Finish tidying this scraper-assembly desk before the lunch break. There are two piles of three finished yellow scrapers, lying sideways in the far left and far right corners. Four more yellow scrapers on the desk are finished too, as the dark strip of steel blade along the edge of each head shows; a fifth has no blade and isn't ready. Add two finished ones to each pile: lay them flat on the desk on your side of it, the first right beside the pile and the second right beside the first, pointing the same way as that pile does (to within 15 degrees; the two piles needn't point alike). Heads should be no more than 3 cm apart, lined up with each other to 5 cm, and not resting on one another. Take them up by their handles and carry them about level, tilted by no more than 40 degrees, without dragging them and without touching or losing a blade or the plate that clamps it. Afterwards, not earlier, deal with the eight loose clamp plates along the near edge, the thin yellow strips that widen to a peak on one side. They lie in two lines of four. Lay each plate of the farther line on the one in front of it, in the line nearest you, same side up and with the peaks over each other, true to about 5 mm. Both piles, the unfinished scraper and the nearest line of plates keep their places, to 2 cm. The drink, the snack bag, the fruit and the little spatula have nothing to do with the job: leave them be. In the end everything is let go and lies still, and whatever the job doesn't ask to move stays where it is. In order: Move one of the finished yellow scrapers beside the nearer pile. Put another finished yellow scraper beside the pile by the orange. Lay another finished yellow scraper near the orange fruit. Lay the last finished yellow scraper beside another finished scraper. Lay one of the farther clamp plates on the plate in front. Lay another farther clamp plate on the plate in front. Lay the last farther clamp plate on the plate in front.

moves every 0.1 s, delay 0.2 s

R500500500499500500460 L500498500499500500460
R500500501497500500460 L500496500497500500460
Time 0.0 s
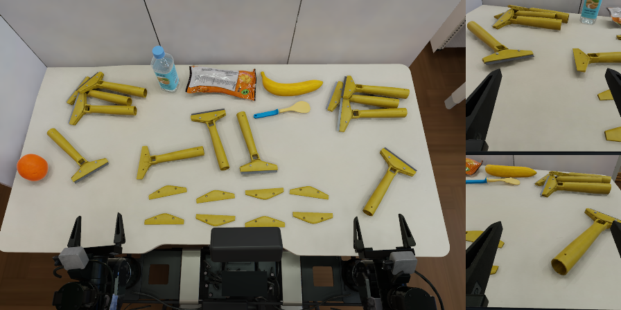C569 R578686288496498600600493504098 L412687290493503600599491507098

R500498503490500501467 L499487502491500499468
R500496504485500501486 L499480504484500499488
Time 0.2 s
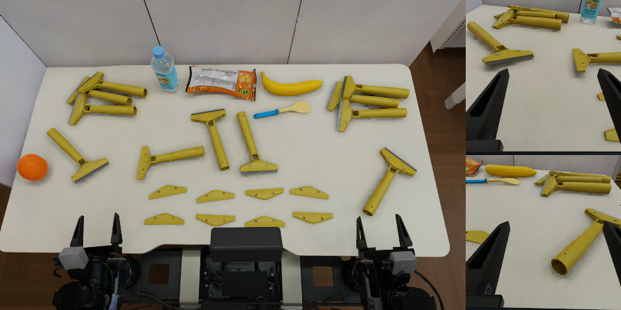C569 R578686288496501600600493504061 L412686290493505600599490508060

R500493508478501503495 L500473512478499497500
R500493510473501505500 L499471519474498495500
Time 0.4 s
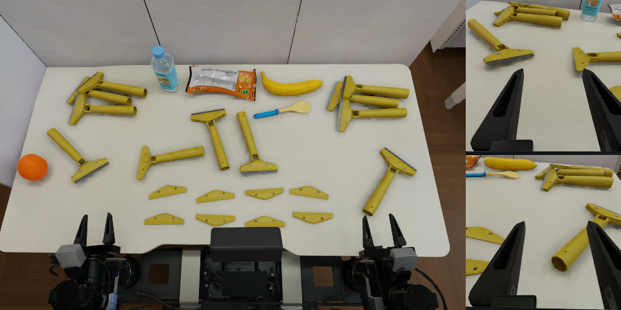C569 R578686289496509600600494505053 L412682290493512599599490508053

R502493515470503507500 L496475529472496494500
R501494517470503508500 L498479535472497493500
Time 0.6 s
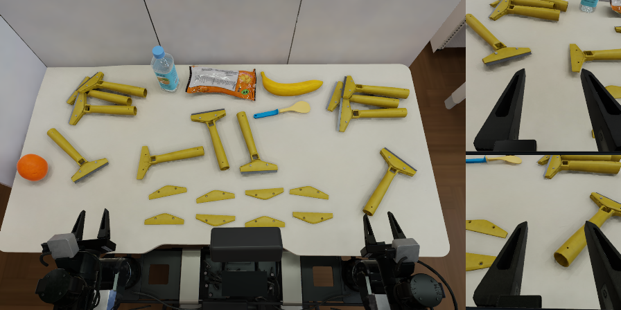C569 R578684291496531595600499505052 L412675294493532595598487512053

R503497520469506509500 L495487541471495493500
R504498522469508508500 L492491545472492494500
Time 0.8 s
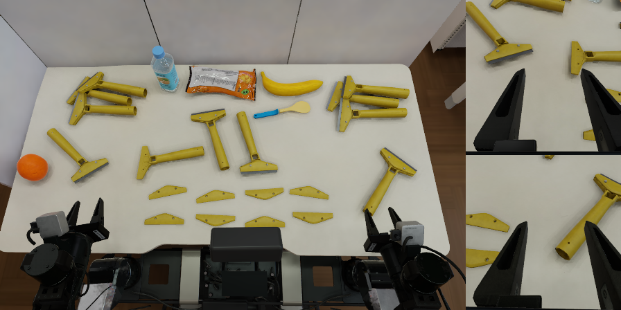C569 R578684293495545589600504503052 L411671299493544589598485515053

R508502524470510508500 L481500549472487495500
R512504524470513507500 L474506551472485496500
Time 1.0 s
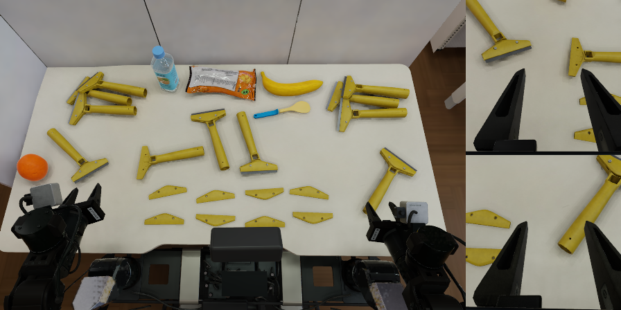C569 R579683298498566575599510494052 L409668309490562578595483525053

R519509524470517507500 L465517550471481496500
R521511525470517507500 L461524549471481496500
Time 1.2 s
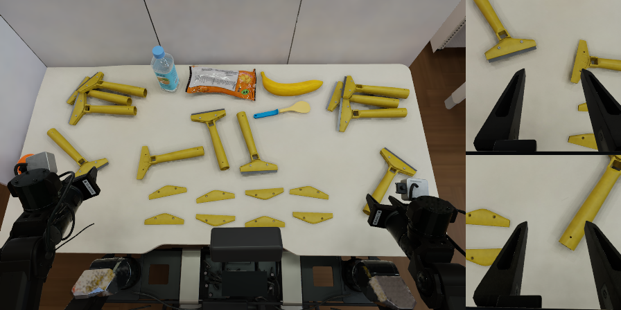C569 R582684302500580560598513482052 L404668318485575564591485538053

R524516523469519507500 L458535545471481496500
R526519522470519507500 L455541542472481497500
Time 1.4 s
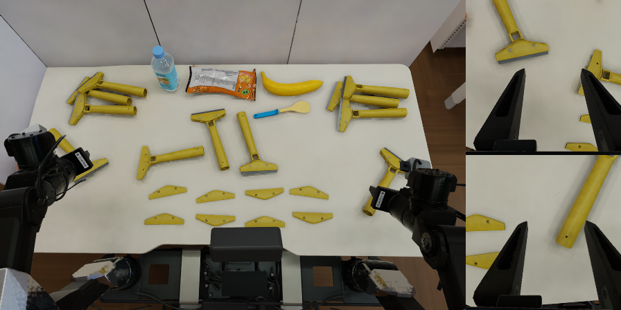C569 R584686305502588547595513472052 L398670324481583552587489549053

R524524519473517506500 L455552534473482497500
R523528516475516505500 L455559529474483496500
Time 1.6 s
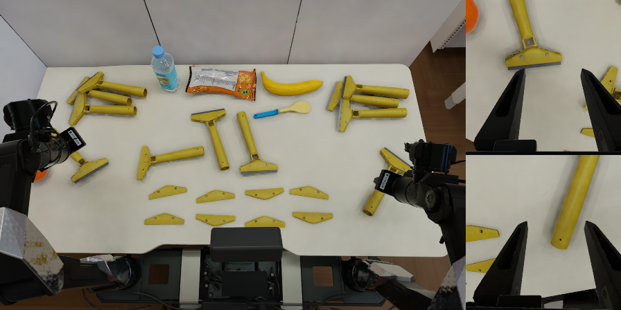C569 R589689310503596528590510458052 L390677332478591534579497561053

R517527510482512504500 L465558517479487497500
R512525506488508503500 L474552510485491498500
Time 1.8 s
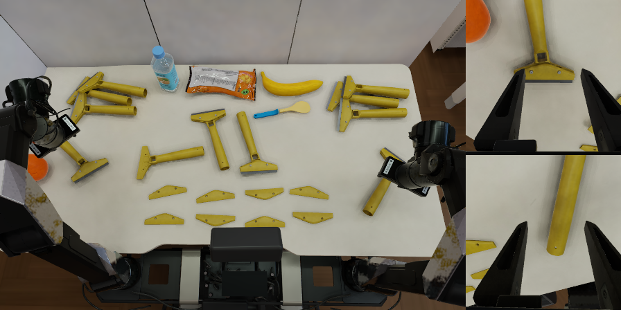C569 R593694313502599511585504447052 L381686338477596517571505570053

R506515502494504501500 L488532503492495499500
R503508500497502500500 L495515501497498500500
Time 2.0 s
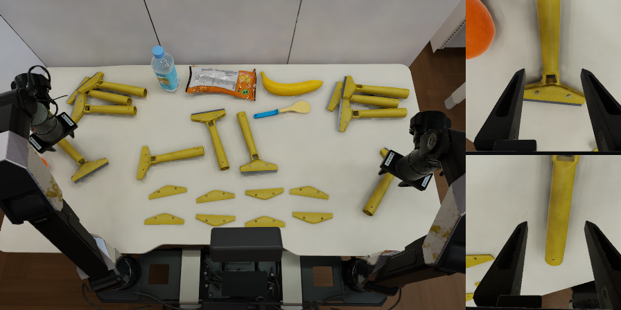C569 R596700314500600501581501442052 L376699340479598503566512574053

R501503500 L499503500
hold
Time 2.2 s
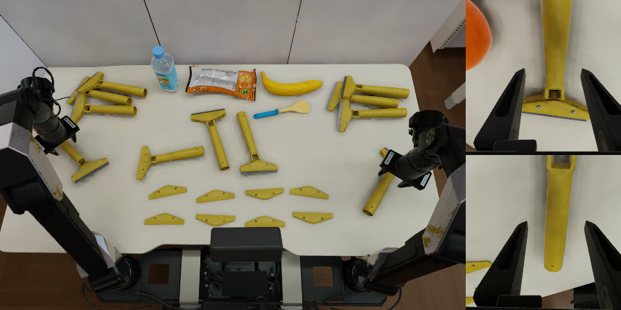C569 R596701315500600500581500442052 L375701340479598502566513574053

L499498499
L499498500
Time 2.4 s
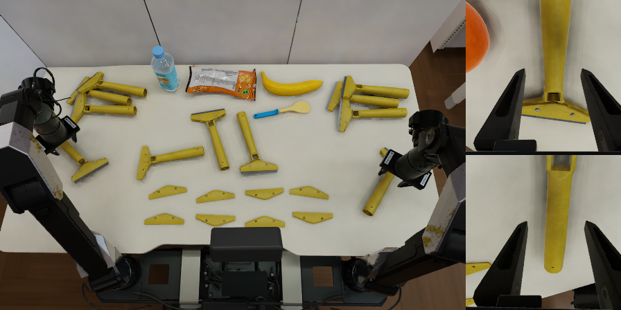C569 R596701315500600500581500441052 L375701340479598501566513574053

L499498500
hold
hold
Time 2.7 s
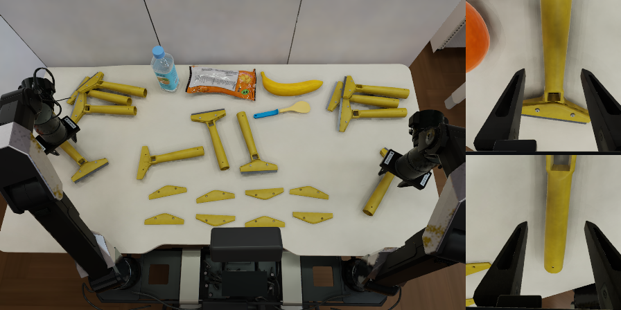C569 R596701315500600500581500441052 L375701340479598501566513574053

hold
hold
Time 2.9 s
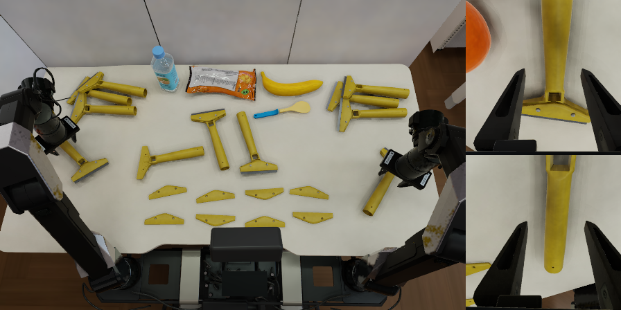C569 R596701315500600500581500441052 L375701340479598502565513574053

hold
R500506499 L501505500
R500512499 L501511500
R501518498500501500500 L502519498
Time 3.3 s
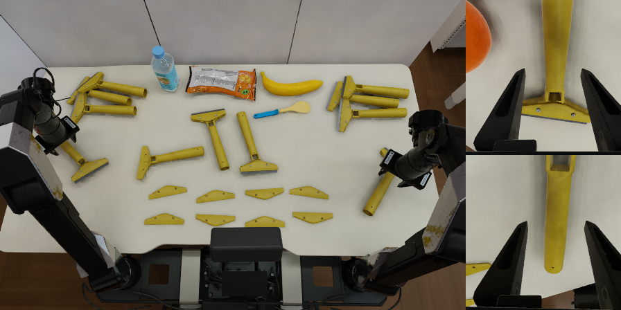C569 R596702315500600500581500441052 L374701341478598502565513575053

R501522498 L502523498
R500520498499501500490 L502520498499500500489
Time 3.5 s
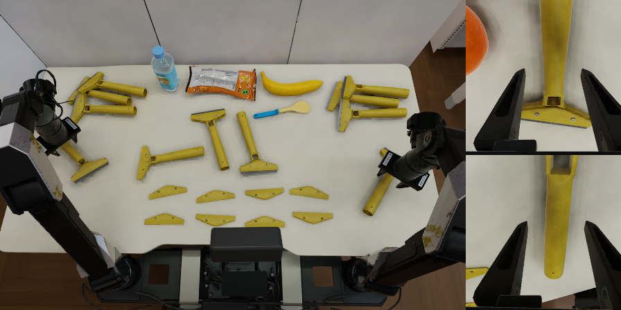C569 R596705315500600501580500441052 L374704341478598502565513575053

R499516498499501501490 L501516499499500500489
R500509499500500501462 L501509500499500500462
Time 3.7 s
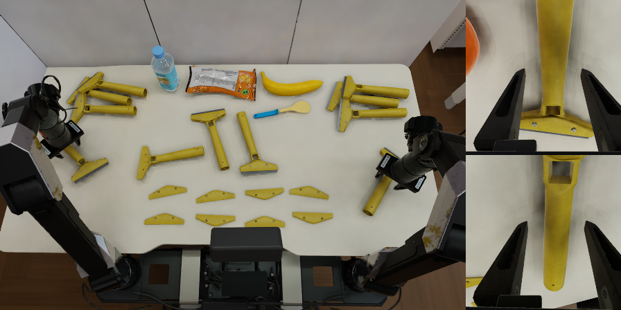C569 R596710314500600500580500440046 L375709340478598502565513575046

R500504499500500500466 L501505499499500500467
R499501500500500500480 L501503500499500500481
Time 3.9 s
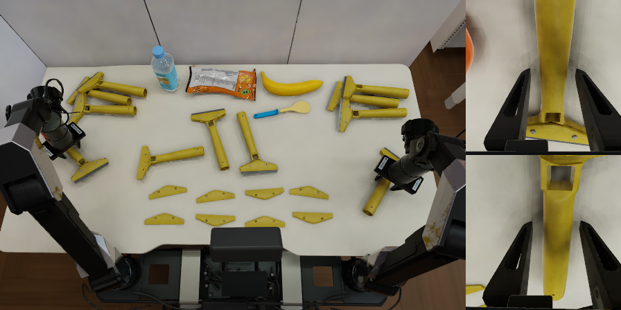C569 R597711314500600500580500439027 L374710340478598502565513575026

R499500501500499500486 L501502500500500499487
R499497501500500500486 L501498500500500499487
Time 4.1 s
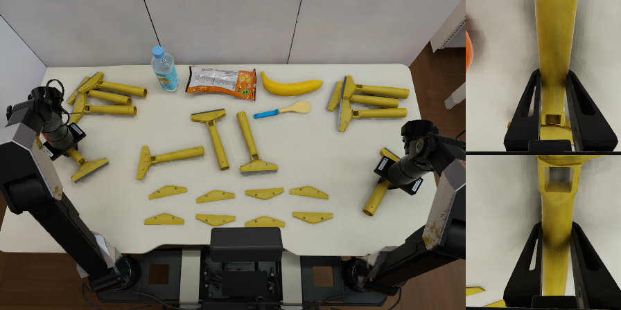C569 R597711314500600500580500439024 L374710340478597502565513575023

R500494501500500500486 L501493500499500500487
R500483500 L502481499
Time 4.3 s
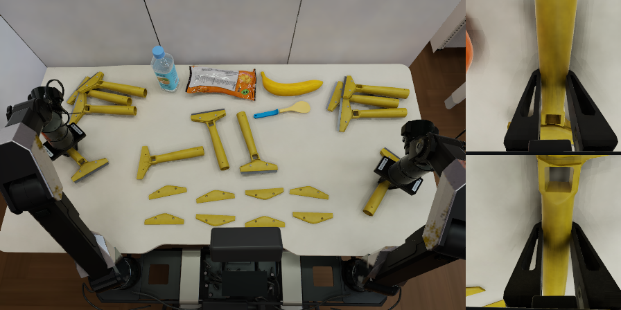C569 R597711314500600499579500439024 L374710340478598502565513575023

R500473501 L502471500
R500473505502495500490 L505475503501511500490
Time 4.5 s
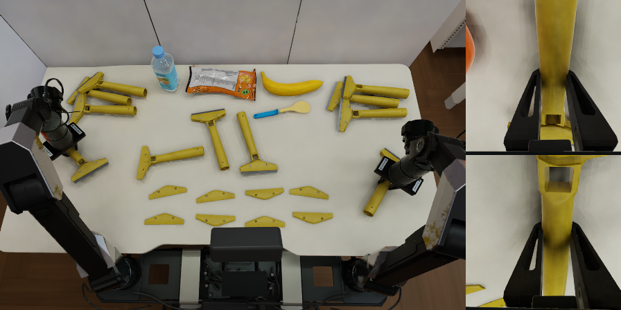C569 R596708313500600498579499439024 L375706340479598500565514575023

R499478507503490500490 L509484505501521500490
R497488510502477500490 L516493505501535500490
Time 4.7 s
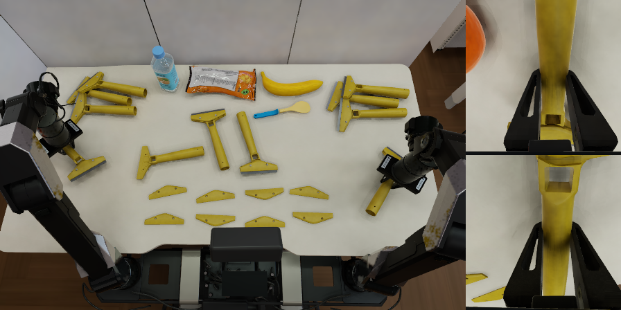C569 R597704314500600498581499441024 L375702340478597502569514571023

R495495513501466500490 L521497506501546499490
R493499517500459500490 L522497505501551499490
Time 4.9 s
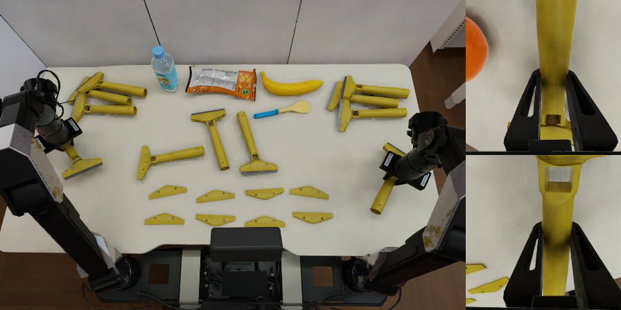C569 R596701316500600500592500460024 L378701342480598508589515544023

R493500518500455500490 L519496505502552500490
R492499519500454500490 L517497503501552499490
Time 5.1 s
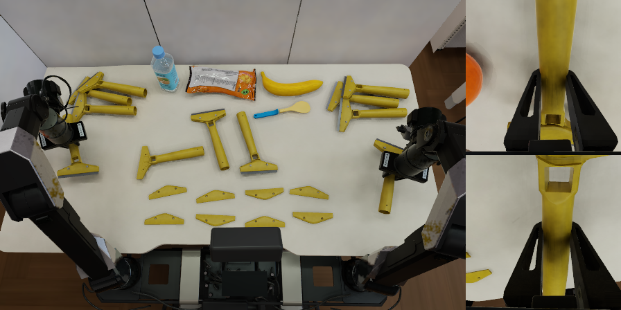C569 R595702319500600500600500491024 L382701343485598515599514507023

R493498519501454500490 L515498502501552499490
R492499520501453500490 L512498501501552499490
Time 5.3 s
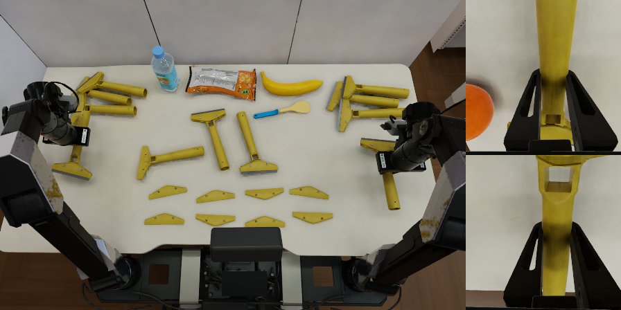C569 R594702322500600500597500525024 L386701344493598520594514468023

R493499519500454500490 L509499500501552500490
R492499519500454500490 L506499498500551500490
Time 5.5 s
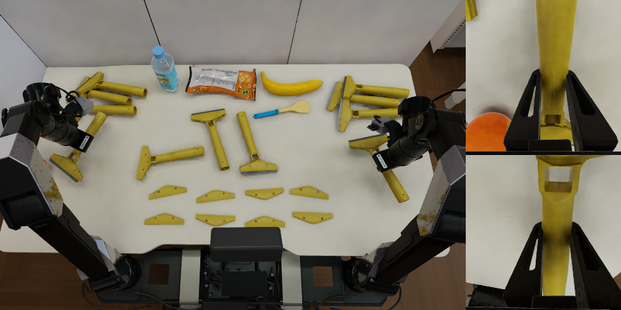C569 R593701325500600500587500549024 L388701344499598522580514441023

R493499519500454501490 L504499498499551499490
R493500517501458501490 L502502498499549499490
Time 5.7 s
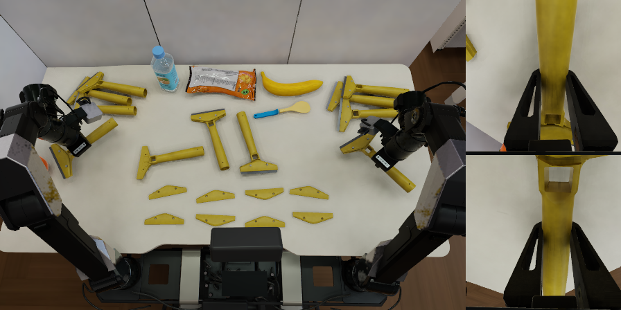C569 R592702328500600500565500576024 L390700344507597522550515415023

R493503516501463500490 L500504498499546499490
R494509512501475500490 L499511497498533499490
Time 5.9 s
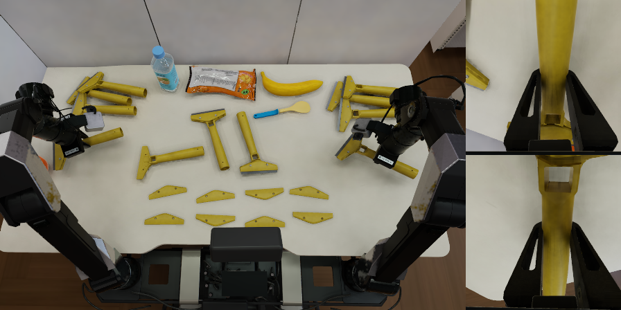C569 R590702332500600500532500595024 L391700343515598516507515401023

R496513508500485500490 L499517498498521499490
R498511503500493500490 L500516498499511498490
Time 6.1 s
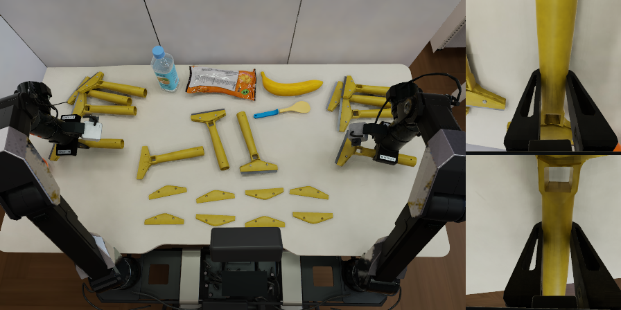C569 R589704334500600501517499599024 L390702343518598512485515402023

R498508500 L501511499499503498490
R499503500 L500506500
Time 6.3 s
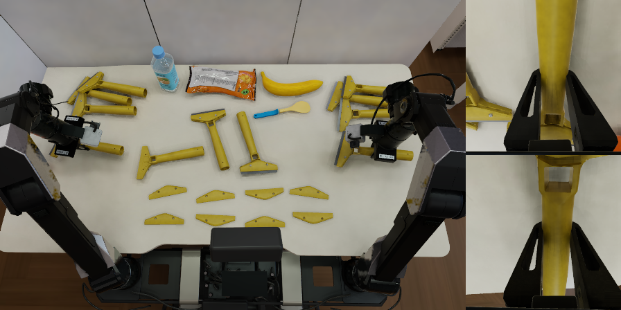C569 R589706335500600500514500599024 L390705342520598510480514403023

L500502500
hold
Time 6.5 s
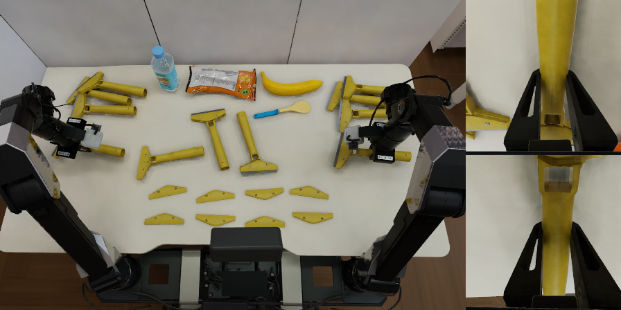C569 R589707335500600500514500599024 L390706343520598510480514403023

hold
hold
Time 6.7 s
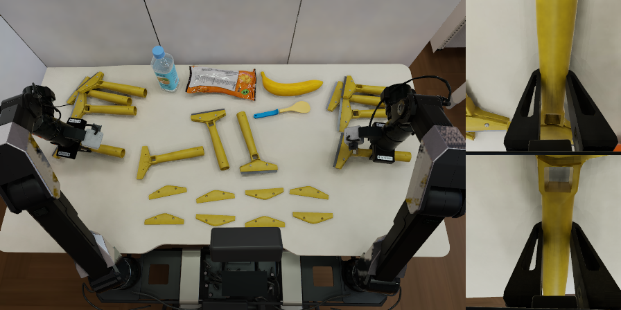C569 R589707335500600500513500599024 L390706342520597510480514403023

hold
R499502501 L499503500
R499505501 L497505501
R499508500 L495508501
R500510500500501501490 L495510501500499500490
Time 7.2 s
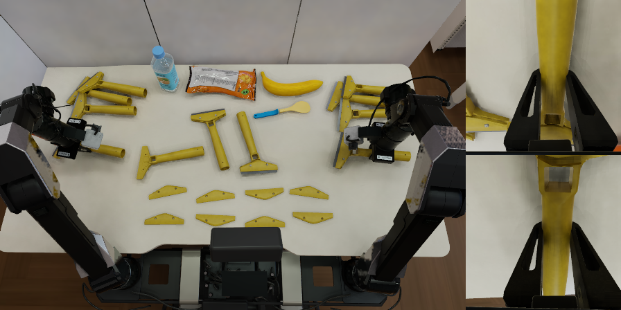C569 R589708335500600500513500599024 L390707343520597510480514403023

R500509500 L497510500
R500508499 L499508500
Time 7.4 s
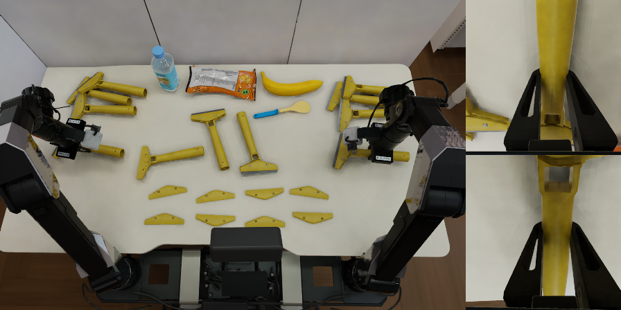C569 R589709335500600501513499599024 L389709343520597510480514403023

R500505499499500500528 L500505500500500500529
R500504499499500500528 L500503500500500500529
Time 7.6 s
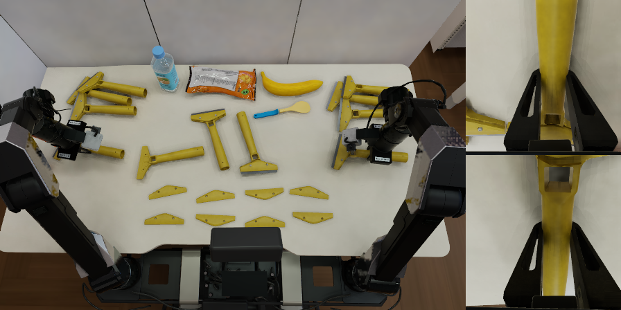C569 R589710335500600501513499599024 L389710343520597510480514403023

R500502500500500500521 L500502499499500500521
hold
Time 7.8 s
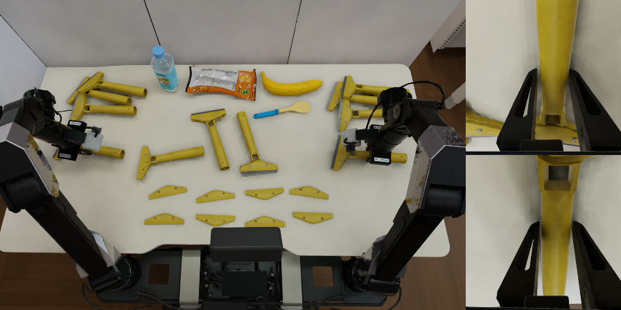C569 R589711335500600501513499599049 L389710343520597510480514403049

R500499499 L500496500
R501498500 L500491500
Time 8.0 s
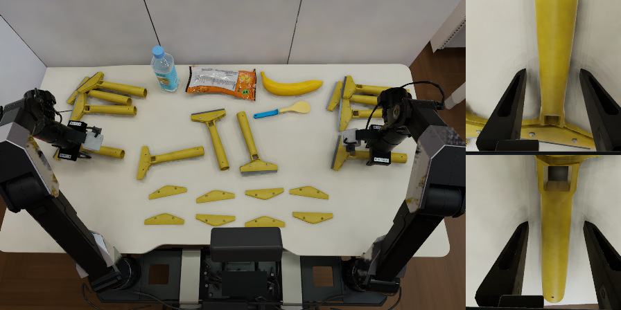C569 R589711335500600501513499599051 L389711343520597510480514403051

R500490500 L502479500500498500500
R500484500 L504471500500497500500
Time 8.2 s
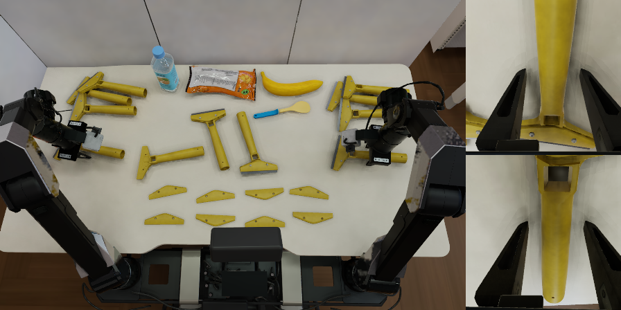C569 R589711335500600500513500599051 L389708343520597509481513403051

R499478502501502500500 L521476500500487501500
R498474502502503500500 L537486499499478502500
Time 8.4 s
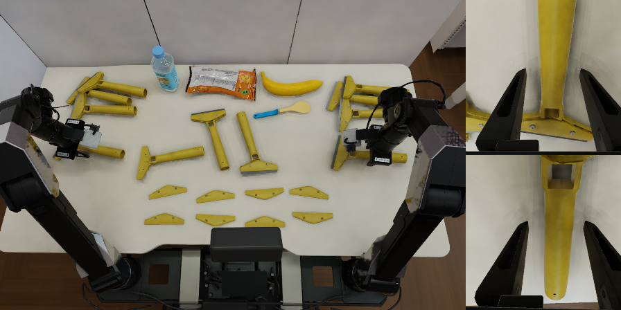C569 R589708335500600499514501599051 L389704343520597510488513402051

R491477503504508501500 L560493497499471501500
R484482504507513502500 L569495497500464501500
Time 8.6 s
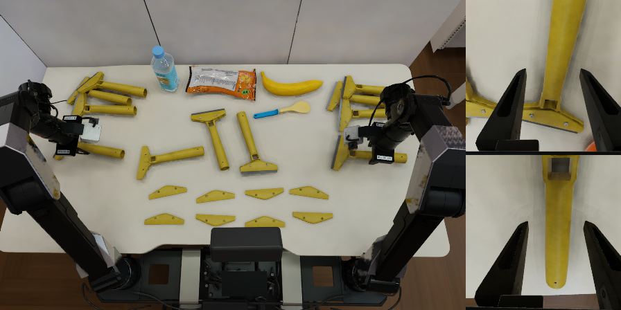C569 R589704335500600500515500599051 L395702343518598511502511401051

R474490505509520504500 L576495495501463501500
R468495505512525506500 L577495495502463500500
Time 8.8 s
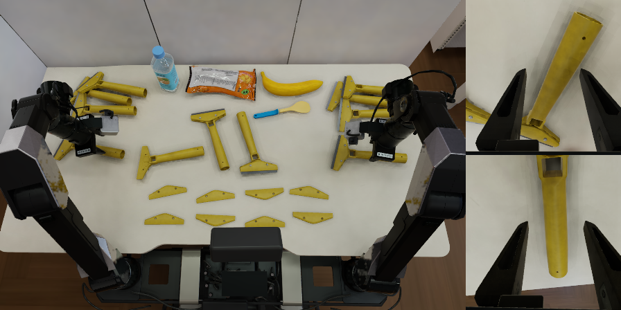C569 R585700336498600506530495595051 L411702343513598515539509408051

R461499504512528508500 L578496495503463499500
R458499503513530510500 L578498495503463498500
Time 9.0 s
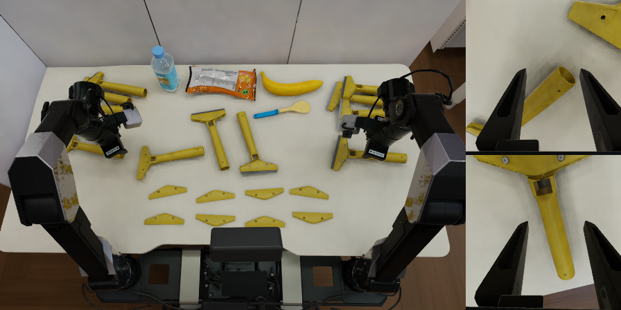C569 R580699337496599513545490589051 L422701342509598518559510420051

R456499504513530512500 L578499495504463497500
R457500503512530514500 L578500495505463496500
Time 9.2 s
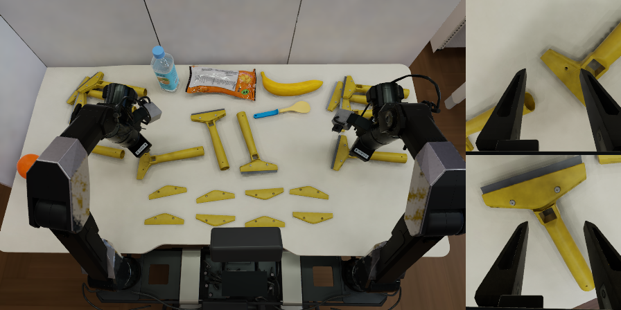C569 R572699339494597524566486574051 L436701342504598522581509442051

R460500503511526514500 L578501495505463496500
R464500502510523513500 L578503494505463495500
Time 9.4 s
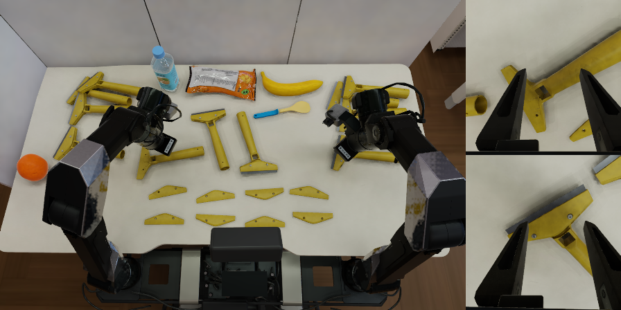C569 R563699340490594534583489555051 L450700342500596527595508471051

R472500501507517510500 L571504495505468496500
R479501500505511508500 L562506495504473497500
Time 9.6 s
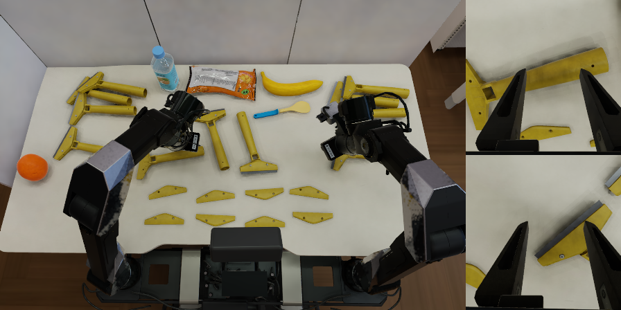C569 R556699341488590543592494538051 L465699341496595530600504502051

R489501500503507505500 L540506496502484498500
R495500499501503502500 L523507497501494500500
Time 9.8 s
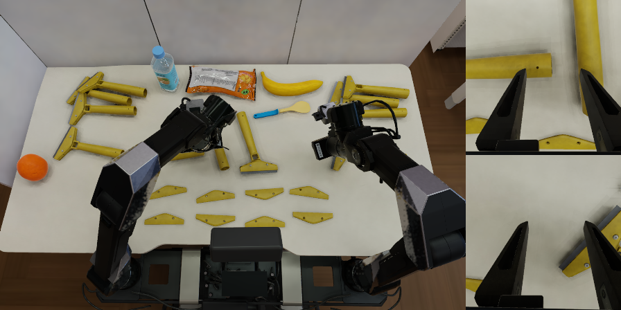C569 R552699341487587547596499529051 L479699341492594533597499525051

R498500499 L507504498500497501500
L503500500
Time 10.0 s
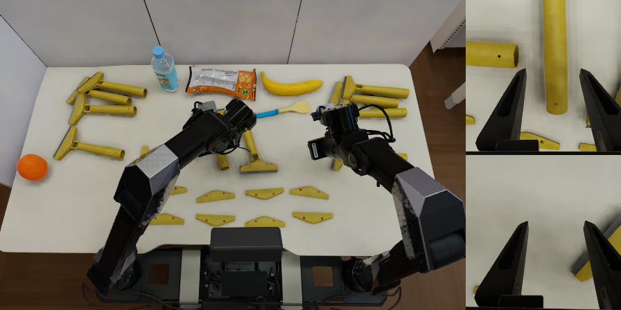C569 R551699341487587548596500527051 L482701340491594532596500528051

hold
hold
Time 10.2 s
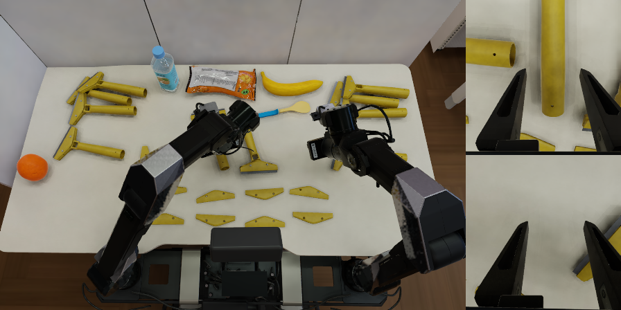C569 R551699341486587548596500527051 L482701340491594532596499529051

hold
hold
